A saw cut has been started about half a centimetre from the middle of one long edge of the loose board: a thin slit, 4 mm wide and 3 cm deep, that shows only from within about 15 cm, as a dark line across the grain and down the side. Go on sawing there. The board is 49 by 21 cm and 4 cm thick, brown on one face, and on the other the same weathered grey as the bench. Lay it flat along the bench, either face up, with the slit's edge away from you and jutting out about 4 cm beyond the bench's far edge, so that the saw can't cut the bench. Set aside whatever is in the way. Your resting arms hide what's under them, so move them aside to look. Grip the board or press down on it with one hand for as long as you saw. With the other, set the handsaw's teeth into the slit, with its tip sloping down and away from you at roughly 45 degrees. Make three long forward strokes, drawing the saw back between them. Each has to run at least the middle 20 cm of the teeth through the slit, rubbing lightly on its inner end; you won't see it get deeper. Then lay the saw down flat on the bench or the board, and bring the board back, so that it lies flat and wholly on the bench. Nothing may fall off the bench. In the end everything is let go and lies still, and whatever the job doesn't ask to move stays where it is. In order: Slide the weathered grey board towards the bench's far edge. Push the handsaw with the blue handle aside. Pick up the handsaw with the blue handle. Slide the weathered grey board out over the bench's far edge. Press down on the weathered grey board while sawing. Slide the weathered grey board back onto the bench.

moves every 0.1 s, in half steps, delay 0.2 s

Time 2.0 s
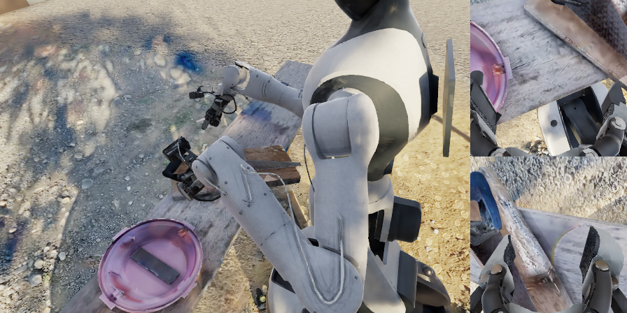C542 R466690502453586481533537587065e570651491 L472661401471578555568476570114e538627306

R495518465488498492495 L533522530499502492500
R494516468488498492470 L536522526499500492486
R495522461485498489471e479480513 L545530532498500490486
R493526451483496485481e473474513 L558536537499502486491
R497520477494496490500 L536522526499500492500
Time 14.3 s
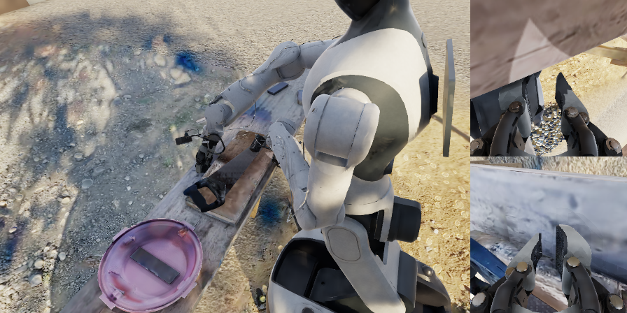C542 R461711457465587465536546581014e546615505 L546712478513588546548453574014e554659371

R483478507 L488474453
R490460502 L486456449e509500462
R500440496 L476430441e501498459
R499434492500502500500 L466440436
R501444491 L461466436
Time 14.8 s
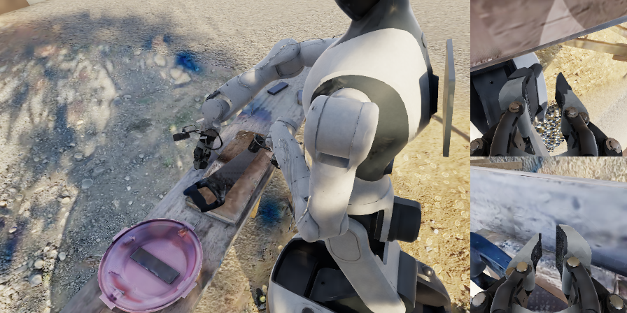C542 R460704457467588465536546581014e546612506 L542701466512588547548454574013e553659361

R505450485498504501500 L464482432
R506462478498508501508 L465486434
R506472472500512500508 L464492432
R510480461499514498506 L462496431
R507486474498508501500 L474498457
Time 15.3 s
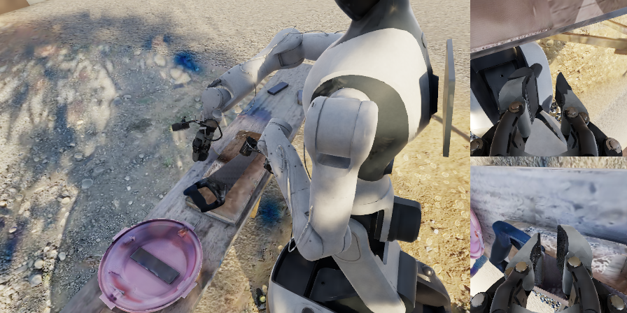C542 R460693454464588469542545579021e546606510 L534695450512587548548453574013e551658348

R508494471498508501508 L476498456
R510500470499512498507 L473494444e478478444
R513500456497514499505 L462496431e470470430
R509500468497508499500 L472498457
R511500468497508499507e493500488 L474498457499498503495
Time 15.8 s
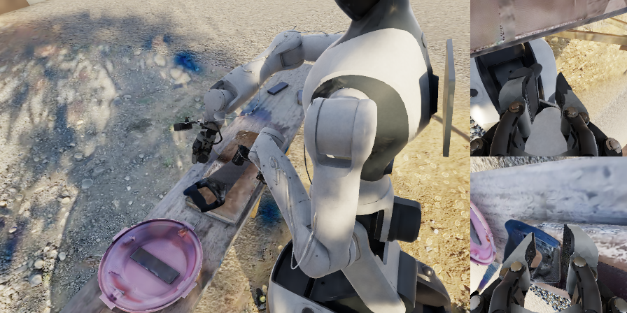C542 R461691448460588474550545574029e546608509 L527694437512587548548453574013e549653336

R508498467499512498507e490498485 L471496445500500500495
R512498459502512499505 L461496429e480458433
R508498471500508500500 L474498457e470466452
R510502466497508499507 L473498455
R508500467499512498507e487498479 L471494445
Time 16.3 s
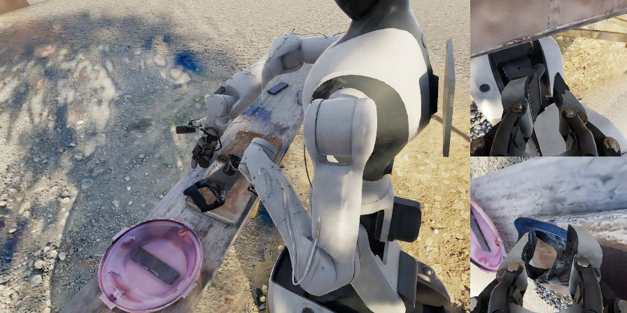C542 R463691441459588477557544569036e545609506 L520693425511587547547453575008e546646324

R512500454497514497505e485494474 L461496429
R506498472500506500500 L476498456e489464461
R507498474500508500507 L476498456e486460460
R507498469502512499507 L471496445
R512500454499514498505e485494467 L462496431
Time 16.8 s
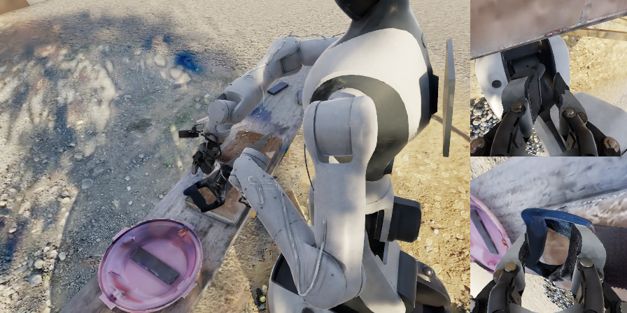C542 R463690436457588483565544562045e543610502 L514692414512587548548453574008e544638315

R510500466497508499500e484478476 L475498454
R504498477503506501508 L475500454
R504496473503512501507 L471496445e503458469
R511498457499514498505 L461496429e503450464
R508500467497508499500e490492476 L475498454
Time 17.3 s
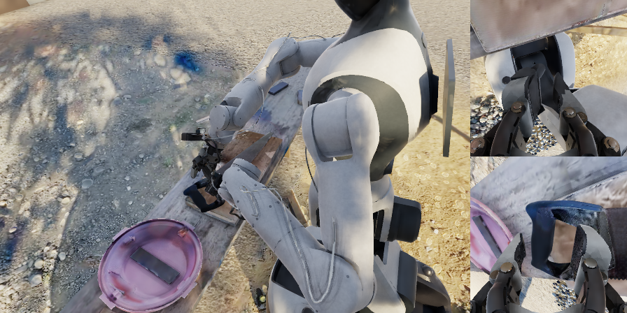C542 R465690429455589489571543556056e540609496 L507691401512587548548452574008e545630308

R505500470497510499507e490486474 L476500456
R505498474503512501507 L473496448
R506498467500512500505 L467498440
R510500470497508499500 L477498453
R506500476497508499507 L481498462498498501491e499472486
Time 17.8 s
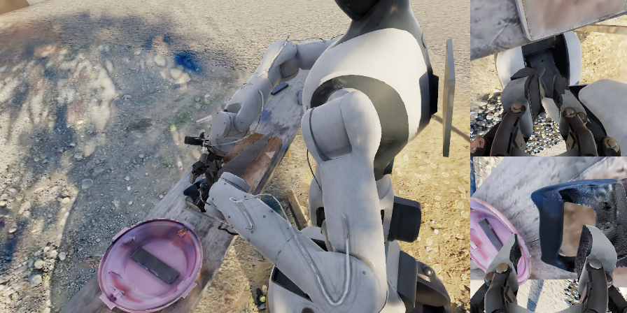C542 R466690422455589494577542548063e538609489 L500690388511587548548453574008e547623303

R506500478499508498506 L484498470498500501491e494472485
R506500478500506500500 L486498471
R504500479498504501500 L488498477
R504502483497504499500 L491498482
R504500488 L492498486
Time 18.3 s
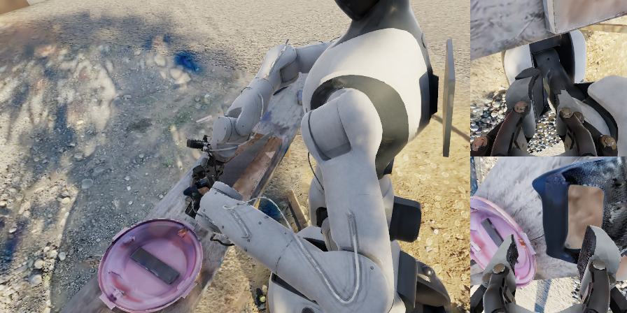C542 R467689418454589496579542544069e538611485 L496689381511588547548454575000e547618300

R503500490499504498500 L496498489e494482491
R503500490 L496500489e493480492
R504500488498504501500 L495500487
R504502490 L493500488
R505502491 L494498491
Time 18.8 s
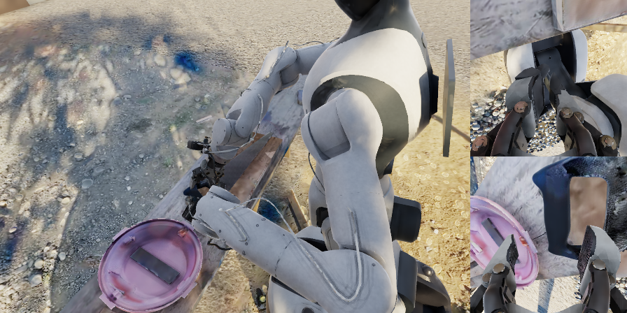C542 R467689417455589498581542541069e538611483 L495689378511588547548454575000e547616299

R503502492 L499498496
R502500495
R502502495
R503502497
R503502497
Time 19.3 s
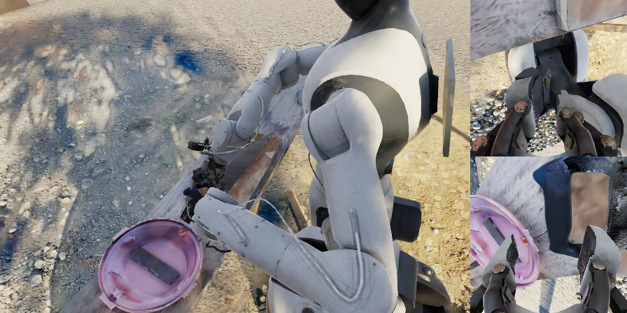C542 R467689416454589498581542541069e538612482 L494689377511588547548454575000e547616299

R503502497
R503502497
R503502497
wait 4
R492516501499506498500
R481532501499510498500
R480538499499508498500
R484536498
R490530502
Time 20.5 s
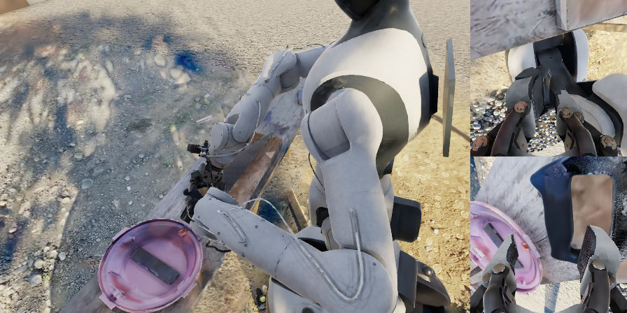C542 R465694416455590499583542536069e538614479 L494689377511588547548454575000e547616299

R495526504
R508516510502500499500
R519508516506498498500
R528506527508498493500
R529506536511500489500e505508524
